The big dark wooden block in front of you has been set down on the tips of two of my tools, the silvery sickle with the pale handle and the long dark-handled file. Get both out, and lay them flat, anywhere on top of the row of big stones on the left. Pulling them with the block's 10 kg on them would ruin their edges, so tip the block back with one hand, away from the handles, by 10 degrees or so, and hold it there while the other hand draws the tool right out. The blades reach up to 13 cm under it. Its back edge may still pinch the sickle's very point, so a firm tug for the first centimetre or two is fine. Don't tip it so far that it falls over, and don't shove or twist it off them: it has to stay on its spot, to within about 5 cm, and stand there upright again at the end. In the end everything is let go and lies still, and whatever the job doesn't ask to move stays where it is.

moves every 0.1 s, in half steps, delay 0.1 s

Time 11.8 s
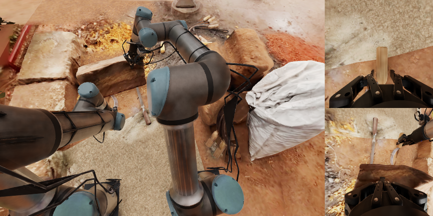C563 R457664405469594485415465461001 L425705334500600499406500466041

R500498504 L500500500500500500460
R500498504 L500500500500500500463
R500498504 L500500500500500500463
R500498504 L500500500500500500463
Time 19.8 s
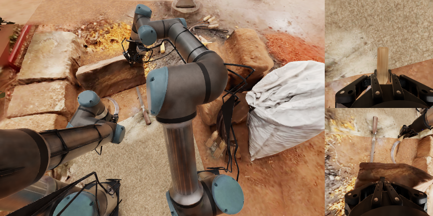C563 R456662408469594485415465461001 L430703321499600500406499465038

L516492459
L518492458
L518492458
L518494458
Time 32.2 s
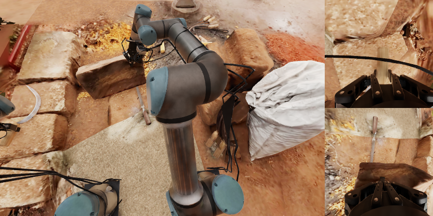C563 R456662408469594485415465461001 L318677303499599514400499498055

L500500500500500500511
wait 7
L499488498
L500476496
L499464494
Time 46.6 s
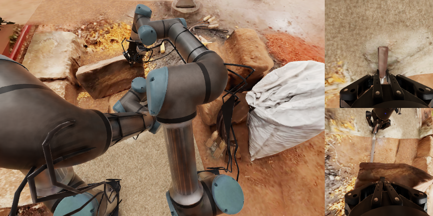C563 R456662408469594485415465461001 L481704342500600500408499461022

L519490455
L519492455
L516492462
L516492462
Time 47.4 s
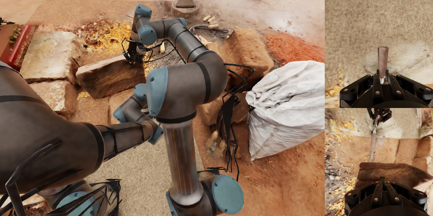C563 R456662408469594485415465461001 L485702332500600500408499461022

L519490455
L519490455
L516492462
L507490462
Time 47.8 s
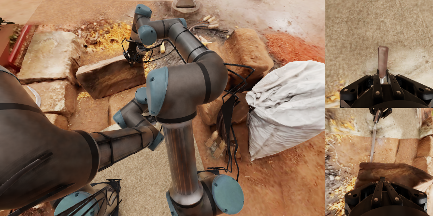C563 R456662408469594485415465461001 L487701326500600500408499461022

L500488463503502501490
L492486461
L490484460505502502490
L487484459505502502490
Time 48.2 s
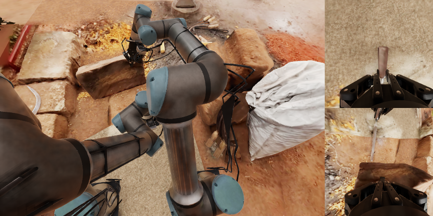C563 R456662408469594485415465461001 L487700322499600500408499462022

L484482459505502502490
L485484460
L479484466507502501490
L472482470507502501490
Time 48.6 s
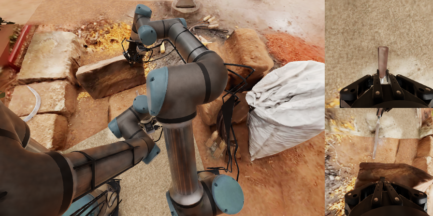C563 R456662408469594485415465461001 L485698317499600502407499463022

L468482474507504501490
L464482476507504501490
L461482478508504502490
L461482478508504502490
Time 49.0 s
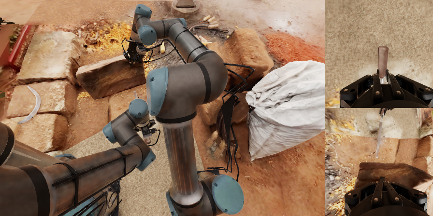C563 R456662408469594485415465461001 L481696313498600505407500464022

L459482479508504502490
L465484483507504501490
L465484483507504501490
L465484483507504501490
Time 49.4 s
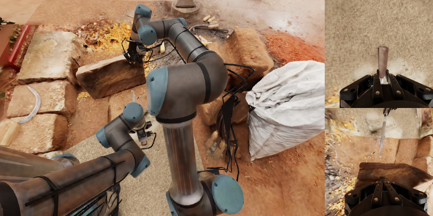C563 R456662408469594485415465461001 L476694311497600508406500465022

L464484481507504501490
L463482482508502502490
L462482480508502502490
L459482479508504502490
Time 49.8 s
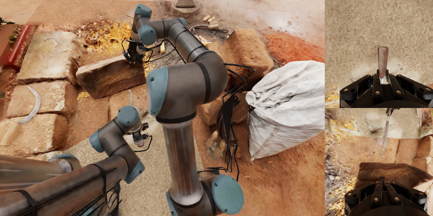C563 R456662408469594485415465461001 L472692309497599511406501466022

L459482479508504502490
L465486483505504502490
L465486483505504502490
L465486483505502502490
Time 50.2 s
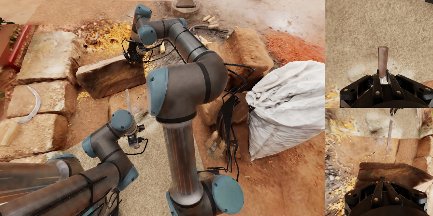C563 R456662408469594485415465461001 L467690306496599514405501468022

L463484482508502502490
L462484480508504502490
L461482478508504502490
L459482479508504502490
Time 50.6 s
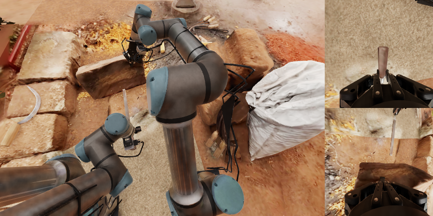C563 R456662408469594485415465461001 L463688304495598517405501469022

L459482479508504502490
L465486483505502502490
L465486483505502502490
L464486481507504501490
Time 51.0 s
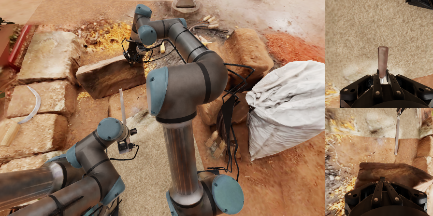C563 R456662408469594485415465461001 L458686301495598520405501470022

L463484479507504501490
L462484480508504502490
L461484478508504502490
L459484479508504502490
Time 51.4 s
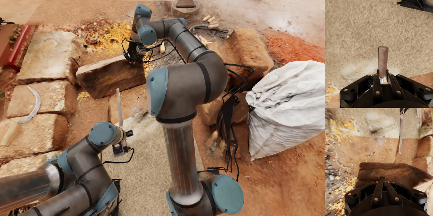C563 R456662408469594485415465461001 L454684299495597523404501472022

L460484481508504502490
L465486483505502502490
L468486483505502502490
L471488484
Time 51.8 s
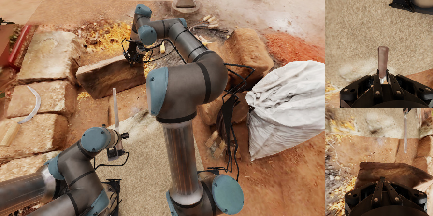C563 R456662408469594485415465461001 L449683297494596526404501473022

L472488486505502502490
L474490487505502502490
L475490488505502502490
L478492489
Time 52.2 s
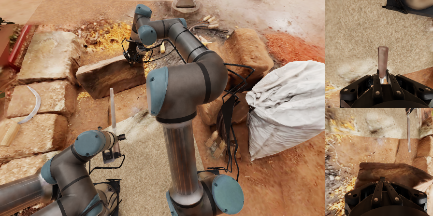C563 R456662408469594485415465461001 L446681295494596528404501474022

L481492490
L482492492503502501490
L484492493
L484494493503502501490
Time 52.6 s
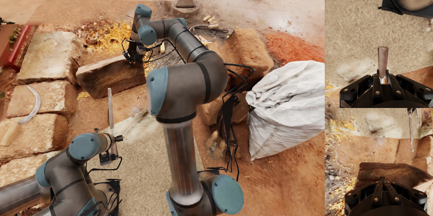C563 R456662408469594485415465461001 L443680294494596529403501474022

L487494493
L488496495
L490496494503502501490
L491496496
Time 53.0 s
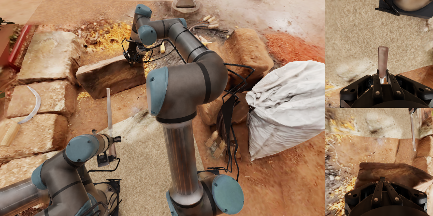C563 R456662408469594485415465461001 L442680293493595530403501475022

L491496496
L492496498
L492496498
L494496497503500501490
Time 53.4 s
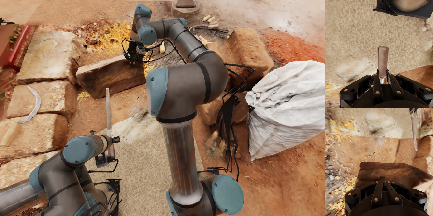C563 R456662408469594485415465461001 L441679292493595530403501475022

L494496497
L494496497
L494498497
L492498498
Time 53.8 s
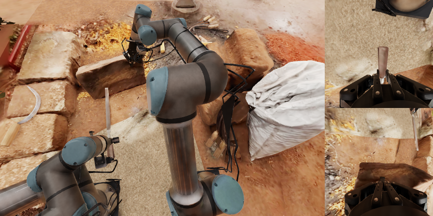C563 R456662408469594485415465461001 L440679292493595531403501475022

L492498498502502499490
L492496498
L494498497
L495498498
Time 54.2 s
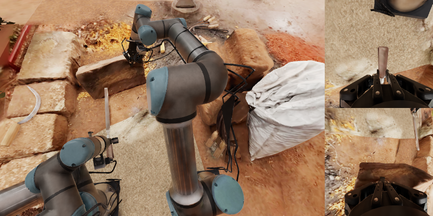C563 R456662408469594485415465461001 L439678291494595532403502476022

hold
hold
hold
hold
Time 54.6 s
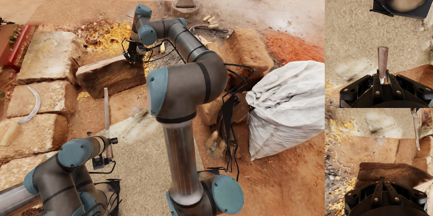C563 R456662408469594485415465461001 L439678291494595532403502476022

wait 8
L500498500
L493496499499500503490
L486490499
L475482500496500505490
L464474501493502504490
L454468503489502506490
L443464504487502505490
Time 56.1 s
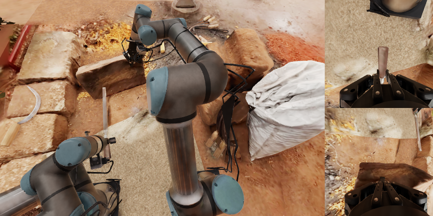C563 R456662408469594485415465461001 L435676291492595530403499476022

L435460506485504506490
L425456509484504504490
L417456511483506502490
L409454513484506500490
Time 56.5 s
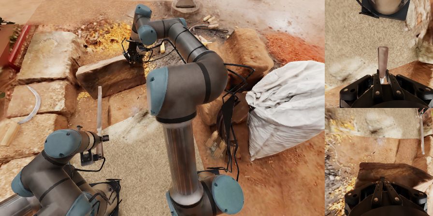C563 R456662408469594485415465461001 L427672292490597524403495478022

L399456515486506499490
L389458518486506496490
L379462516488506495490
L367466516490508494490
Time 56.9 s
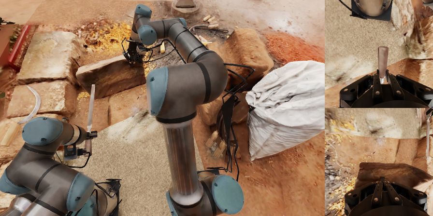C563 R456662408469594485415465461001 L415666293491598518402495481022

L356470513492508493490
L347474509496508493490
L341480501498508492490
L337486494501508493490
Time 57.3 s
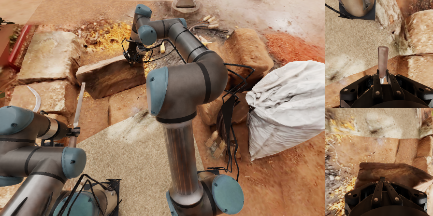C563 R456662408469594485415465461001 L398663295494599515401497484022

L334492484503506494490
L336496476504506495490
L341500469505506497490
L352502463505506497490
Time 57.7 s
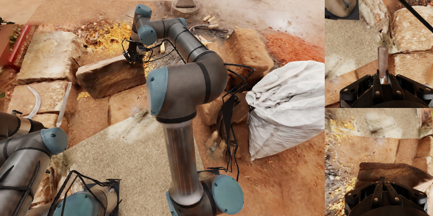C563 R456662408469594485415465461001 L378662293497599516401499487022

L366504460506506499490
L387504460506504499490
L407504464506504499490
L433504473
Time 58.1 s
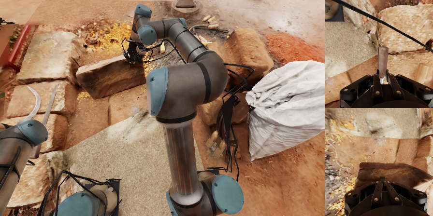C563 R456662408469594485415465461001 L363663288498598518401500489022

L456502483
L475500491
L486500496
L493500499
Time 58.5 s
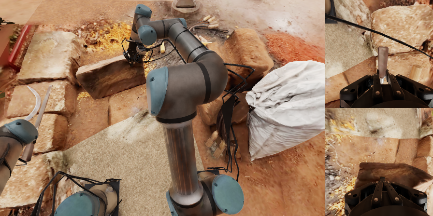C563 R456662408469594485415465461001 L358663286499598519401501490022

hold
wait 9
R503500496 L496504509
R504502491 L492510518
R507502484 L488514527498500501490
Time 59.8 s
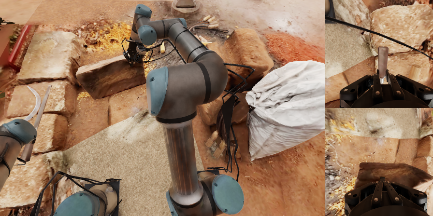C563 R456662407469594485415465461001 L357663286499598520401501490022

R509504479 L484518534
R510502476 L482520537496500500490
R510502476 L482522537
R510502476 L481522540
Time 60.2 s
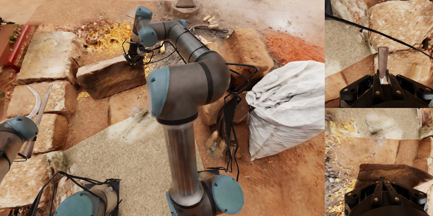C563 R457663405469594485415466461001 L355665290499598519401501490022

R508502477 L481522540
R508502477 L481522540
R507500480 L480522538497500499490
R506500485 L485516531
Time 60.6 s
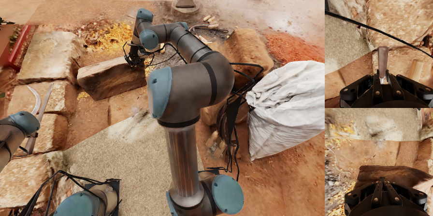C563 R458664401469594485414466461001 L353668295499598518401501490022

R504498486 L486516528
R505498488 L487514526
R505498488 L488514525498500501490
R503500489 L489516522
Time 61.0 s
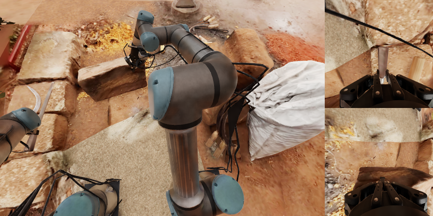C563 R459665399469594484414466461001 L351670298499599517401501490022

R504500491 L489516522
R504502491 L491516521
R503502494 L492516518498500501490
R503502494 L493516516
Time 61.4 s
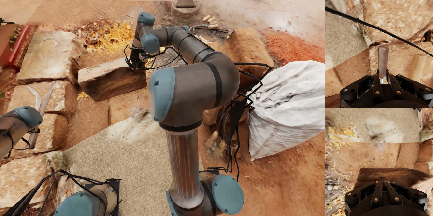C563 R460666397469594485415466461001 L350672301499599517401501490022

R503502494 L493516513496500500490
R503502494 L495514512
R502502495 L496514509
R502502495 L498512508
